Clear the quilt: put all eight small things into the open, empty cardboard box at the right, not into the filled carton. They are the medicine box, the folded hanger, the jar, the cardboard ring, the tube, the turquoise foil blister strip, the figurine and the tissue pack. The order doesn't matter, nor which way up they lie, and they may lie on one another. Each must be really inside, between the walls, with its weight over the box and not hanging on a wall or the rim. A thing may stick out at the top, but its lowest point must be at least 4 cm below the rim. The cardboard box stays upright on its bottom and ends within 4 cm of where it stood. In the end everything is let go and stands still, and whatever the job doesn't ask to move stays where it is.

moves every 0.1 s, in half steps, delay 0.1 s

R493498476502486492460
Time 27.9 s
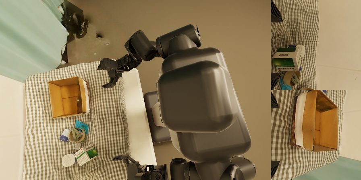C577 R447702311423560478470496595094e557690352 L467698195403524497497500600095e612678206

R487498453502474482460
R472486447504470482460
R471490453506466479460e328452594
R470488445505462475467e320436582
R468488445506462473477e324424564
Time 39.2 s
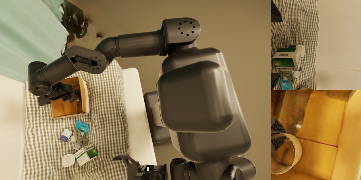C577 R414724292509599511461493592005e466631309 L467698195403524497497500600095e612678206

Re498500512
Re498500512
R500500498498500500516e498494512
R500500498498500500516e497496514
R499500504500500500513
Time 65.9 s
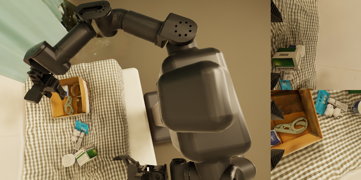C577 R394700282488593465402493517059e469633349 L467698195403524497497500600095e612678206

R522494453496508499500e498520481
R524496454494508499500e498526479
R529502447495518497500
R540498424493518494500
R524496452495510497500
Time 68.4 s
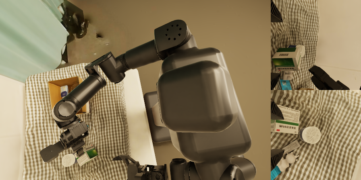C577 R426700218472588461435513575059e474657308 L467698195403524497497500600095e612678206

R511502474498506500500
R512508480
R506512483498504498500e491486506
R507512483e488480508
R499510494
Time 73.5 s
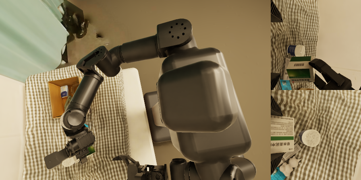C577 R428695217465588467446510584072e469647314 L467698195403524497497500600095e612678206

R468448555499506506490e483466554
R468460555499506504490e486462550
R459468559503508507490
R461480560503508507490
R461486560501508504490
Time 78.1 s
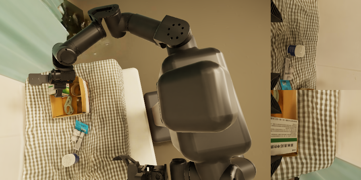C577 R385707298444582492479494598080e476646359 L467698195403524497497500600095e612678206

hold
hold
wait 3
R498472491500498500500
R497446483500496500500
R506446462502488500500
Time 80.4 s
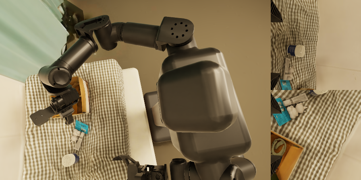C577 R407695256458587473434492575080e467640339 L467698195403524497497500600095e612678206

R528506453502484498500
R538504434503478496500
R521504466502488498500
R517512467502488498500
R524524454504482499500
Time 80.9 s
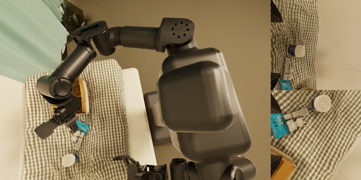C577 R412696246463588469425492566080e466639332 L467698195403524497497500600095e612678206

R533528437505478497500
R525542448503480496500
R515554458505480497500e499490467
R514560462505480497500e499490465
R504562472504480499500
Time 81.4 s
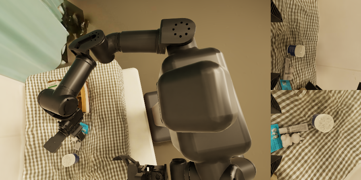C577 R419707231473590465413492548080e466638321 L467698195403524497497500600095e612678206

R499562484504482499500
R498556491504486499500
R498542491502488498500
R498526498502494498500
R496520499
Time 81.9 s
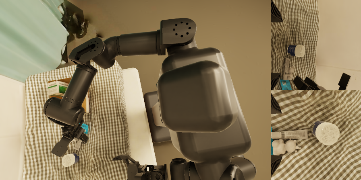C577 R419719228479591464407493537080e466639316 L467698195403524497497500600095e612678206

R495522497500498500500
R496524499
R500522502
R500520500500498500500
R500520500
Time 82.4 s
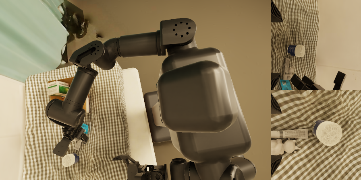C577 R418722228479591464407493536080e466640315 L467698195403524497497500600095e612678206

R500518500
R500518500
R500514500
R502508500
hold
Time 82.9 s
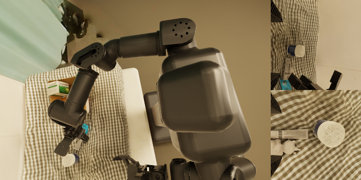C577 R418725227479591464407493536080e467641314 L467698195403524497497500600095e612678206

hold
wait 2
R500516498500500500460
R499530496502500500460
R500538498502502498460
R499536496500502498478
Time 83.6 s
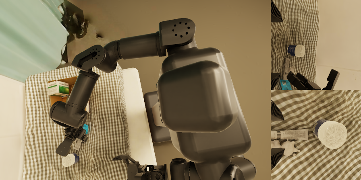C577 R418730226479591465407493536043e468643312 L467698195403524497497500600095e612678206

R498534500500500498491
R498528500
R498522500
R498514500
R500512500
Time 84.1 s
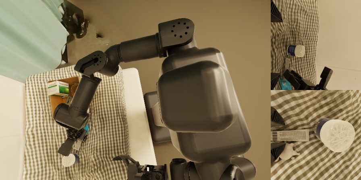C577 R417736226480591465407493536034e469645308 L467698195403524497497500600095e612678206

R498512500
R500514500
R498516500
R498516500
R500512502
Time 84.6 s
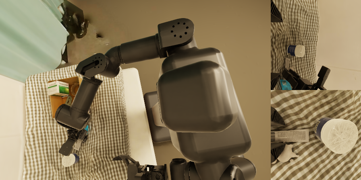C577 R417738225480591464407494536034e470646307 L467698195403524497497500600095e612678206

R499506506
R499504506
R499502506
R499502506
R499504506
R499502504
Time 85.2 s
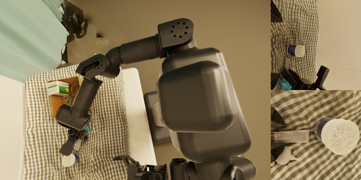C577 R417739225480591464407494536034e470647307 L467698195403524497497500600095e612678206

R499502504
hold
hold
R500500502500502500473
R500500502500502500473
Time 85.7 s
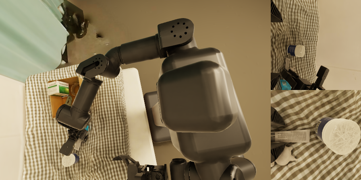C577 R417739226479591465407493536028e470647307 L467698195403524497497500600095e612678206

R502500498500500500480
R503500495500498500491
R503500495500500500491
R503500496498500500491
hold
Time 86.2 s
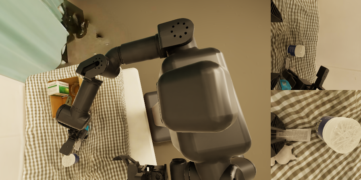C577 R417740226479591465407493537018e470647307 L467698195403524497497500600095e612678206

hold
hold
hold
R505470503
R509442506
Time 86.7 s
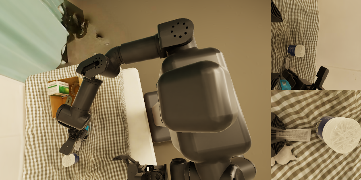C577 R418739226480592465407494537018e469645308 L467698195403524497497500600095e612678206

R503406507502492498490
R505390507507484497490
R502380509507482497490
R503382513507482495490
R501384516509482496490
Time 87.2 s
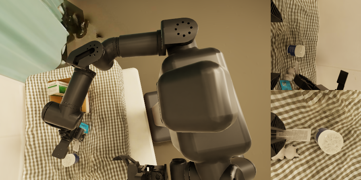C577 R422714229490594468403499525018e466631312 L467698195403524497497500600095e612678206

R501384516509482498490e496424499
R496388528509482498490e498426508
R492392537507484495490
R475406562509484498490
R466420577509482498490
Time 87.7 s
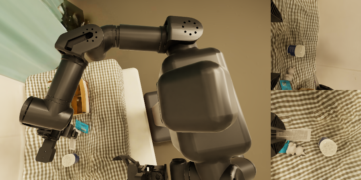C577 R423688237502597474400504508017e465613315 L467698195403524497497500600095e612678206

R461452580509486498490
R461472572508488500490
R466484569507490497490
R461488570507490497490
R459498571506490499490
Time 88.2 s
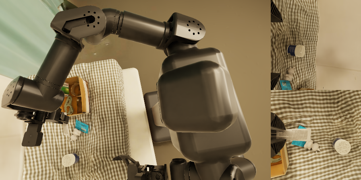C577 R416681254509598480400508497017e466604323 L467698195403524497497500600095e612678206

R461502570506490499490e498512530
R468512567505490497490e496520528
R476528560503490495490
R475534564507488495490
R483546554507488495490
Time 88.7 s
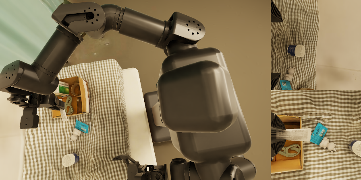C577 R409685270514598487402512486017e465608329 L467698195403524497497500600095e612678206

R492558541505490495490
R499564536505490495490
R503566527507490497490
R509568516507490495490
R513572509505488495490
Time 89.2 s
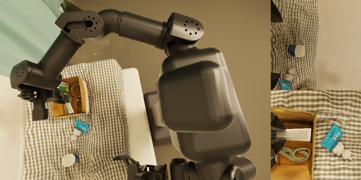C577 R408700279520598494404518477017e464615330 L467698195403524497497500600095e612678206

R511566508505488497490e498548491
R509558506505492497490
R511546496501494496490
R506536499502494498490
R502522502
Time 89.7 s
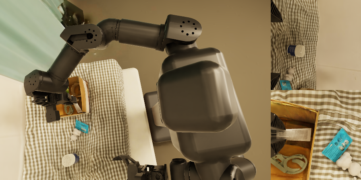C577 R412716280524597499407523470017e464625327 L467698195403524497497500600095e612678206

R500518502
R498516502
R502518502
R500514500
R500512500
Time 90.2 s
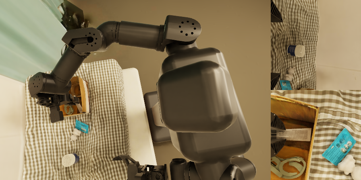C577 R413720280524597500408523470017e464628326 L467698195403524497497500600095e612678206

R500512502
R498512502
R498510502
R496504501
R496500501
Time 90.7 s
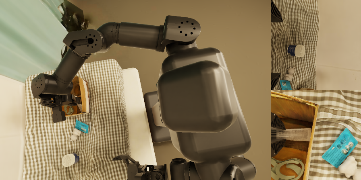C577 R414723280524597500408523470017e464629326 L467698195403524497497500600095e612678206

R496498501
R496498501
R496498501
R496498501
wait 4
R500500500500500500515
R500500500500500500515
R500500500500500500513
R500500500500500500505
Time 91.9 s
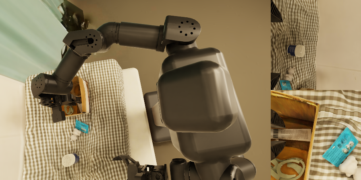C577 R413723281524597500407523470028e464629326 L467698195403524497497500600095e612678206

hold
hold
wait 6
R493470496498504502507
R487440495497508504507
R482420478493520507505
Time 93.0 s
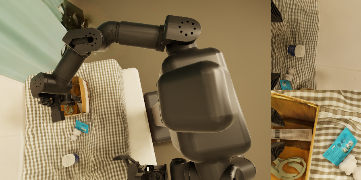C577 R412719281523597499407522471034e464627327 L467698195403524497497500600095e612678206

R486418460488530510500
R491436443488530510500
R497454432488526508500
R504472442491520506500
R506482440491520506500
